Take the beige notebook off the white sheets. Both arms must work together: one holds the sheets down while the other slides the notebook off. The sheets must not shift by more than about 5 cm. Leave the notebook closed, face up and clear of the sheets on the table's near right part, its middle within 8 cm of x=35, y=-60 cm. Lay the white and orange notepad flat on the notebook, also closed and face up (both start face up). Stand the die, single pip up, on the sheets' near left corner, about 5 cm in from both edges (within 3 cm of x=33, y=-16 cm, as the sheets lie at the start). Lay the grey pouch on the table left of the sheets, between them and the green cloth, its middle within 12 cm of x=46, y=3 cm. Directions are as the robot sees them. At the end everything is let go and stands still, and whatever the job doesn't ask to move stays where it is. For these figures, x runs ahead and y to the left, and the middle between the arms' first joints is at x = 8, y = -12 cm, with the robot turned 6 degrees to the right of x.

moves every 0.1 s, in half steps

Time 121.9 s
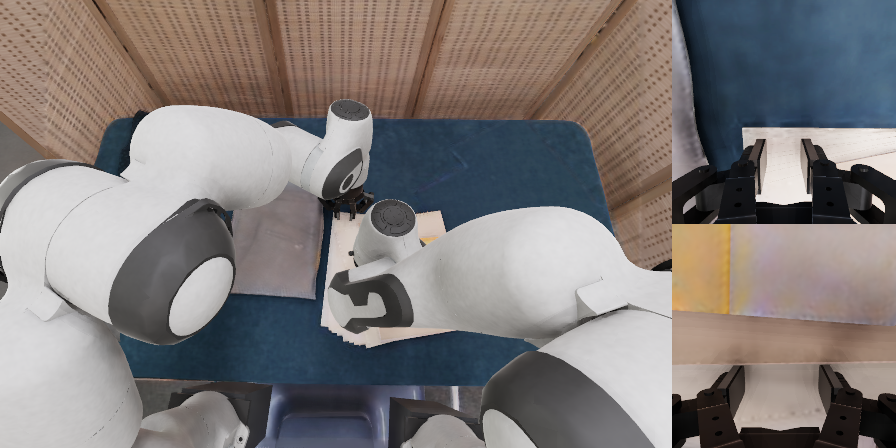C569 R512713297493600497514498401052e544557241 L502711334498598481600500491025e449574272

R520500513 L502518499
R520500513 L502518499
R520500513 L502518499
R517498513 L502518499
R514498510 L502518499
R513498509 L502518499
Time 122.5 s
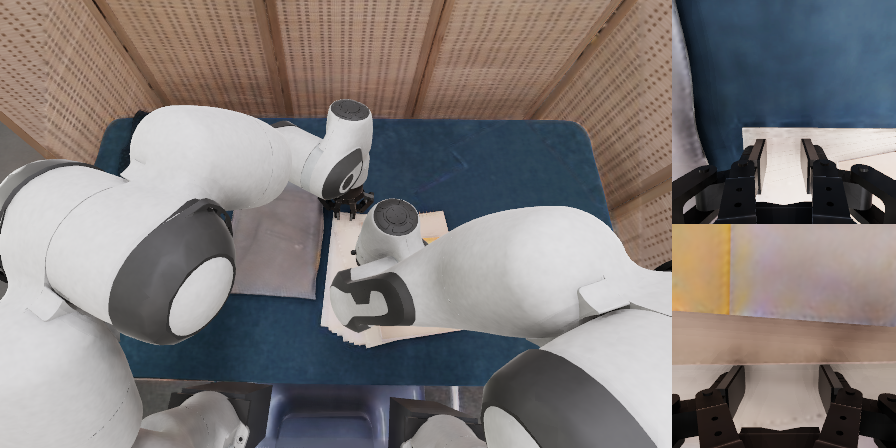C569 R514713297493600497513498401052e544557241 L502711334498598481600500491025e449574272

R511498510 L502518499
R508498509 L502518499
R507498507 L502518499
R502498506 L502518499
R500498504 L502518499
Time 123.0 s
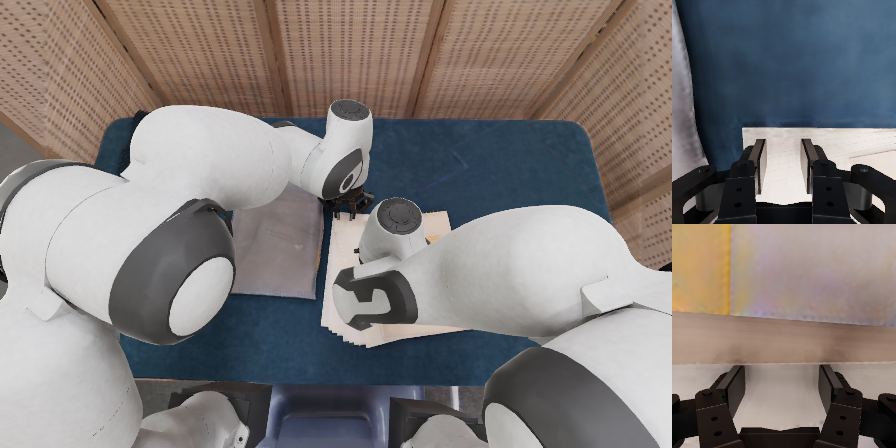C569 R515713298494600497512498401052e545557241 L502711334498598481600500491025e449574272

R498498504 L502518499
R498498504 L502518499
R497498502 L502518499
R497498502 L502518499
R497498502 L502518499
R497498502 L502518499
R497498502 L502518499
R497498502 L502518499
R500498504 L502518499
R503498505 L502518499
R507498507503502501500 L502518499
R510498508 L502518499
R513498506 L502518499
R514498503500504500500 L502518499
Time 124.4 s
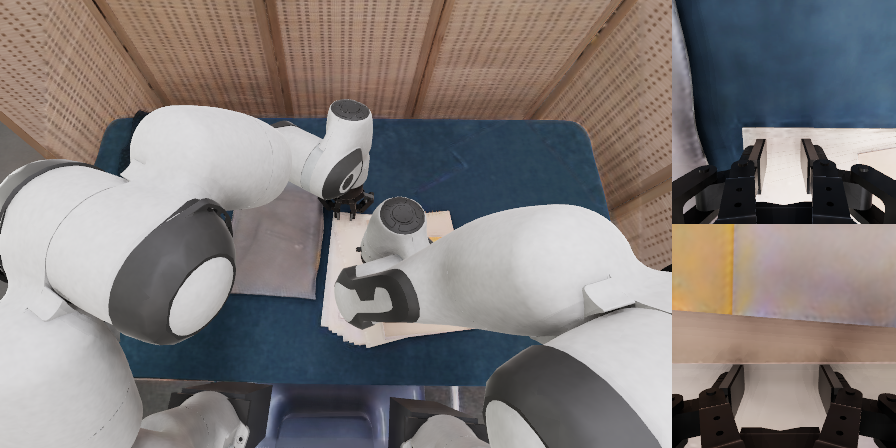C569 R516713299494600499511499401052e545557241 L502711334498598481600500491025e449574272

R514500503 L502518499
R515498502500504500500 L502518499
R521498503500506500500 L502518499
R525498506500508500500 L502518499
R533498507498510501500 L501518497
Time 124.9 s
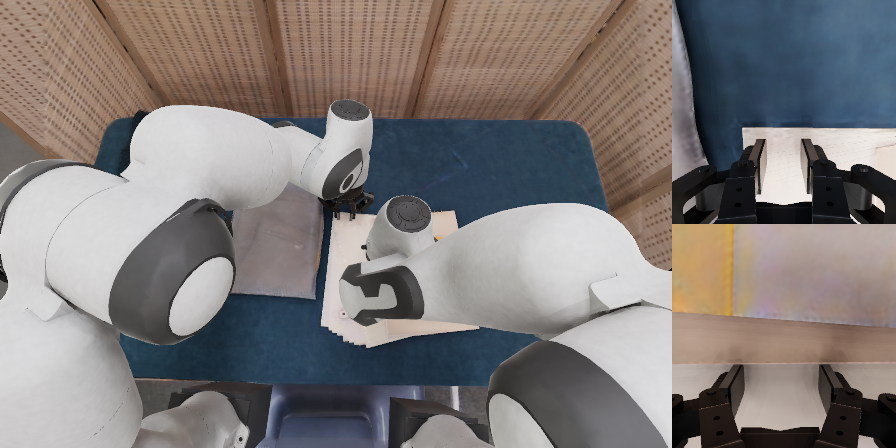C569 R520713300494600499508500400052e546557241 L502711334498598481600500491025e449574272

R537498510498512501500 L502518499
R542498511498514501500 L502518499
R547498510498516501500 L501518497
R549498509498516501500 L501518497
R551498510498516501500 L501518497
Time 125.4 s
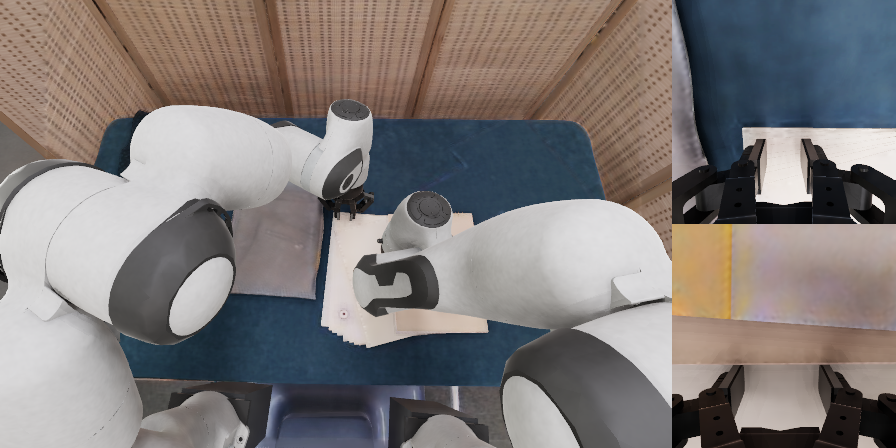C569 R528713303494600500499500400052e548557241 L502711334498598481600500491025e449574272

R553498509498516501500 L501518497
R554498506498516501500 L501518497
R553498504498516501500 L501518497
R550498504498518501500 L501518497
R552498503498518501500 L501518497
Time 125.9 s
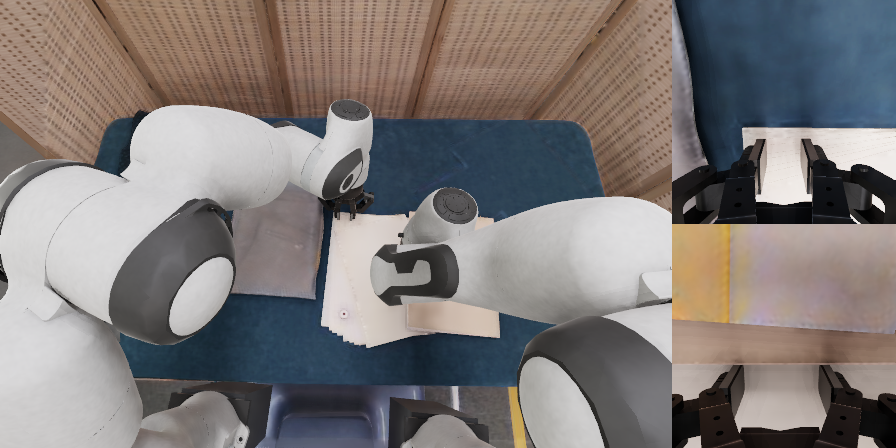C569 R538713304494600501489500401052e551557241 L502711334498598481600500491025e449574272

R552498503498518501500 L501518497
R548498500498516501500 L501518497
R544498498498514501500 L501518497
R536498496499512503500 L501518497
R521498496499508503500 L501518497
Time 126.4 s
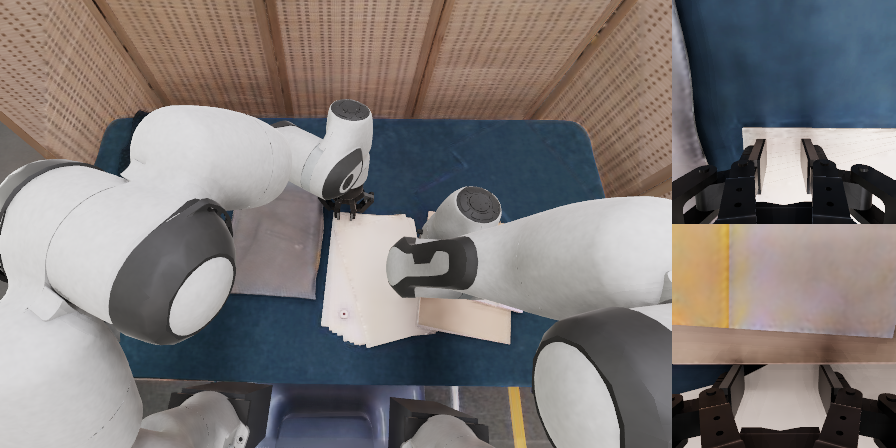C569 R548713305494600501480500402052e554557241 L502711334498598481600500491025e449574272

R516498495498506501500 L501518497
R511498495498506501500 L501518497
R514498496498506501500 L501518497
R516498495498508501500 L501518497
R518498495498508501500 L501518497
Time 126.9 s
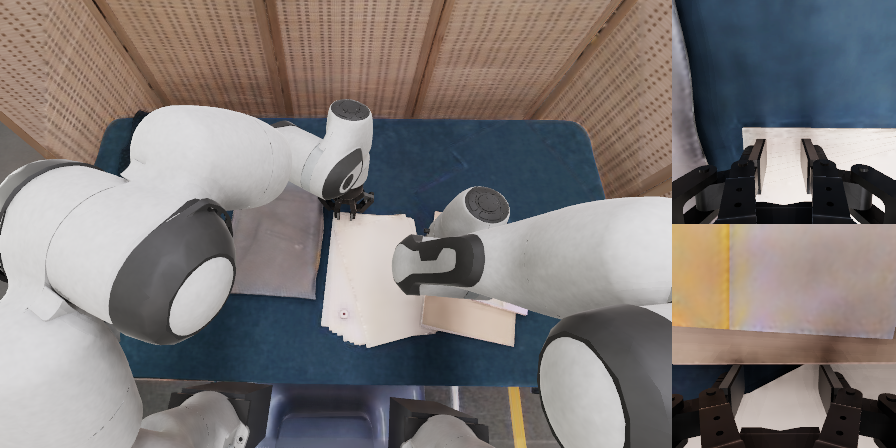C569 R551713305494600501478500403052e555557241 L502711334498598481600500491025e449574272

R516498495498508501500 L501518497
R508498495499506503500 L501518497
R504498495 L501518497
R500498496 L501518497
R497498495 L501518497
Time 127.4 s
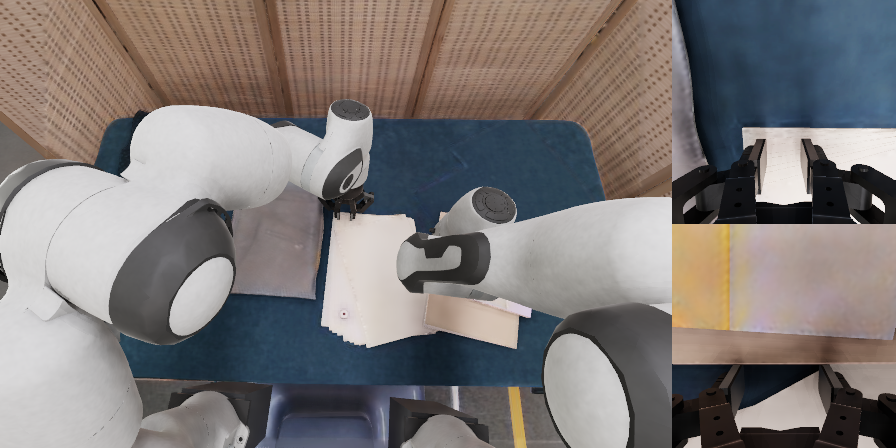C569 R553713305494600502475500403052e556557241 L502711334498598481600500491025e449574272

R495498496 L501518497
R494498494 L501518497
R494498494 L501518497
R494498494 L501518497
R495498496 L501518497
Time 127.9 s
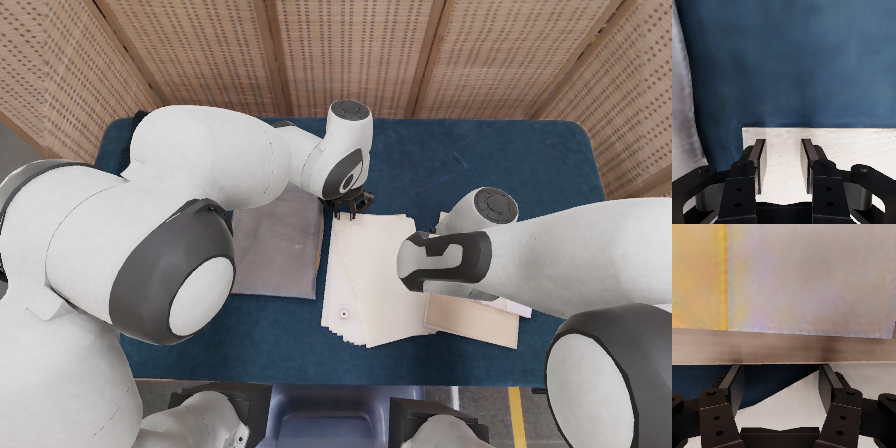C569 R553713305493600502474500403052e556557241 L502711334498598481600500491025e449574272

R495498496 L501518497
R495498496 L501518497
R496498498 L501518497
L501518497
L501518497
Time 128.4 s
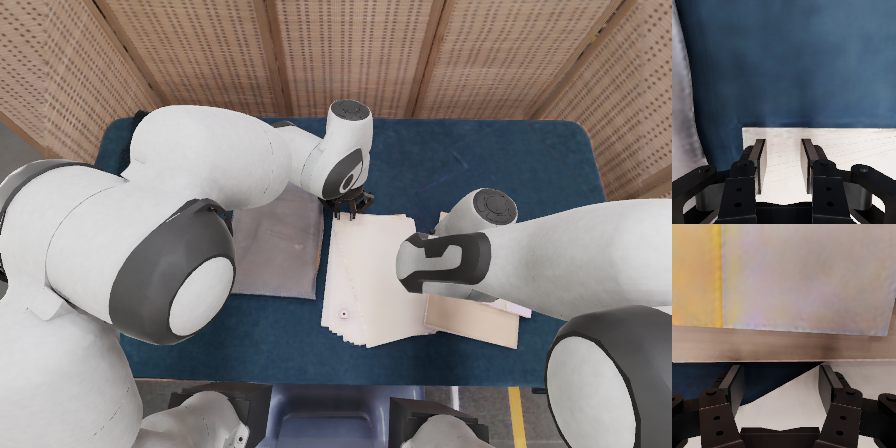C569 R552713304493600501475499403052e556557241 L502711334498598481600500491025e449574272

L501518497
L501518497
L501518497
L501518497
L501518497
R503500501 L501518497
R507500500500502500500 L501518497
R510500501 L501518497
R514500500500504500500 L501518497
R517500501 L501518497
R522500500499504498500 L501518497
R526500500499506498500 L501518497
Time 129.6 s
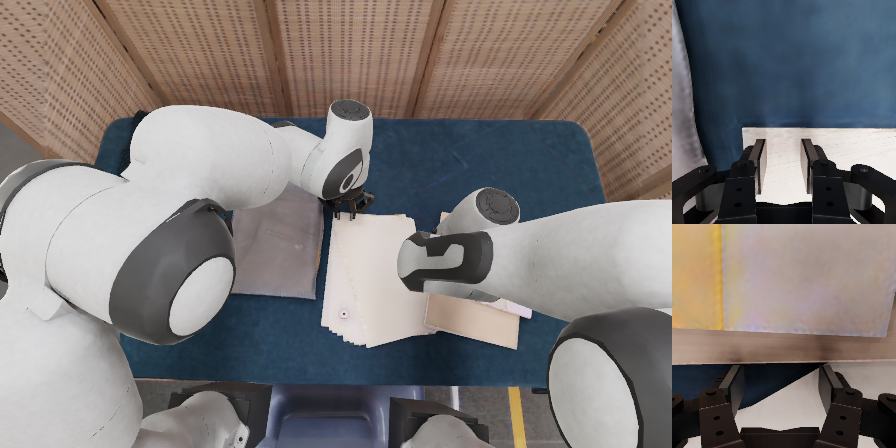C569 R553712304493600501473499404052e556557240 L502711334498598481600500491025e449574272

R532502498499508498500 L501518497
R539502499499510498500 L501518497
R546504497500512500500 L501518497
R553506495500514500500 L499518498
R560510493500516500500 L501518497
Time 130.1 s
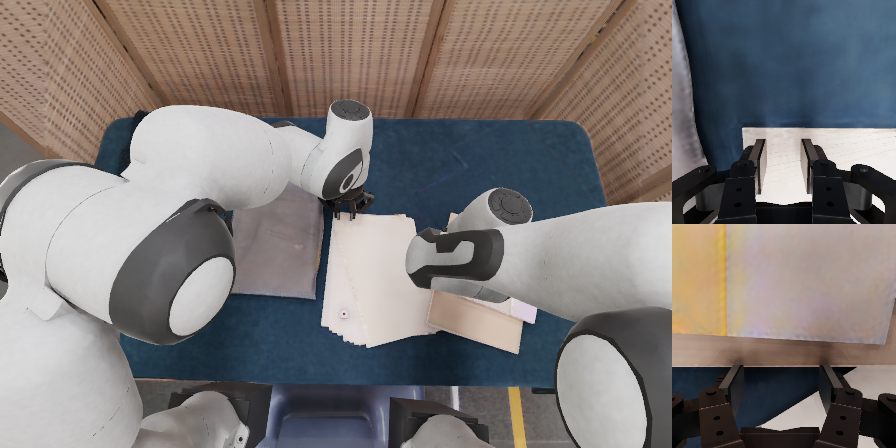C569 R559712304493600502467500405052e557557240 L502711334498598481600500491025e449574272

R563510491499512498500 L501518497
R563512491499508498500 L501518497
R562512489 L501518497
R564510488 L501518497
R562510486 L501518497
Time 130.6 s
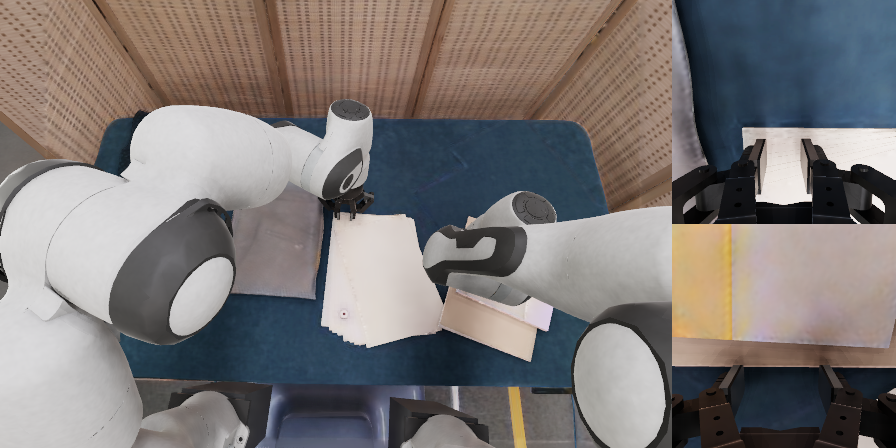C569 R568712303494600502463500407052e560557239 L502711334498598481600500491025e449574272

R564510485 L501518497
R564510485 L499518498
R561510485 L501518497
R549510488 L501518497
R543510489 L501518497
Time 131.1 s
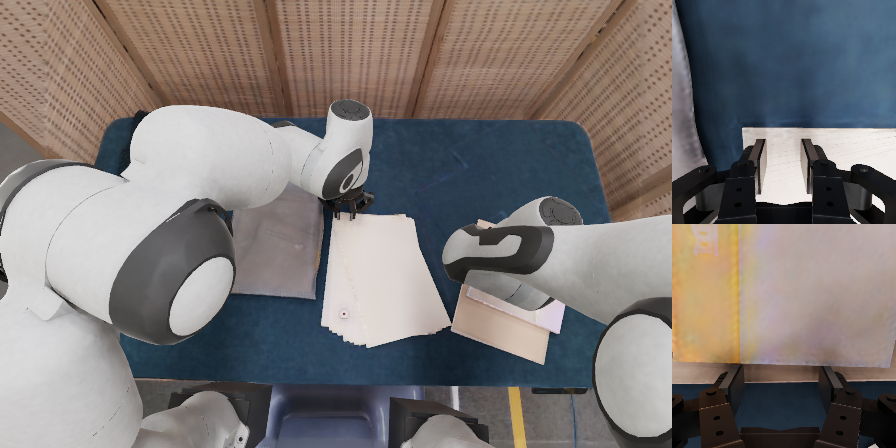C569 R578712300494600502463500407052e563557238 L502711334498598481600500491025e449574272

R532508491 L501518497
R527508494 L501518497
R526508496 L501518497
R526508496 L501518497
R527508494 L501518497
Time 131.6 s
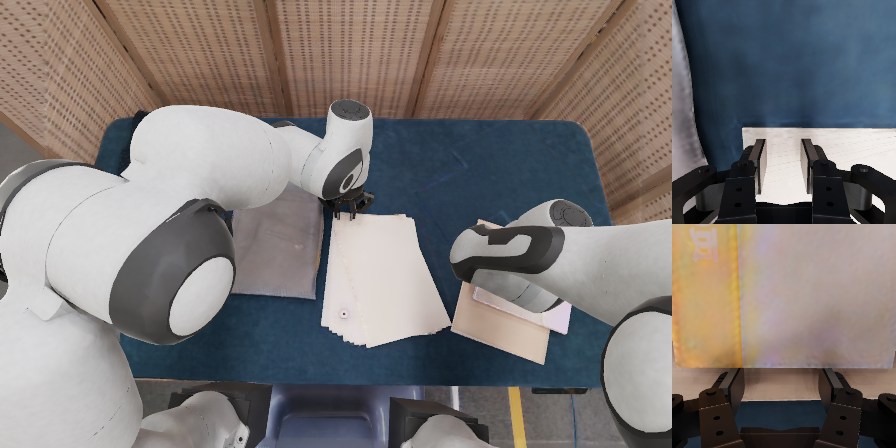C569 R581712299494600502463500407052e564557238 L502711334498598481600500491025e449574272

R530508495 L501518497
R530508495 L501518497
R524508497 L501518497
R518508498 L501518497
R513508501 L501518497
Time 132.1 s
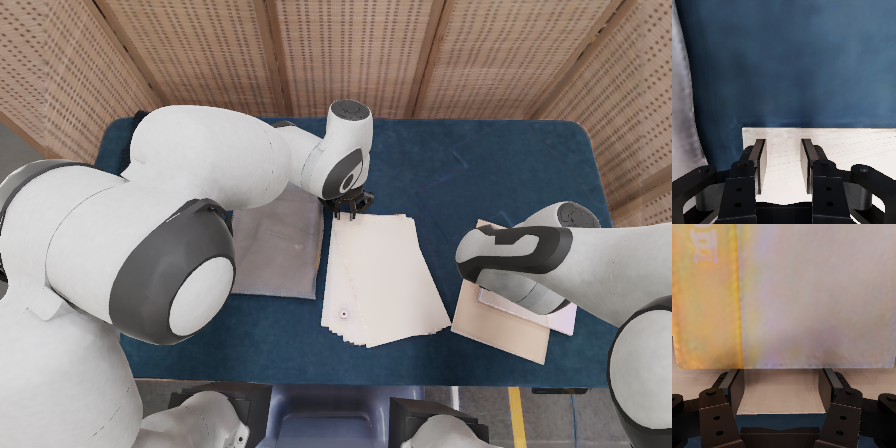C569 R584712298494600502463500407052e565557237 L502711334498598481600500491025e449574272

R510508501 L501518497
R510508501 L501518497
R508508502 L501518497
R507508503 L501518497
R503508505 L499518498
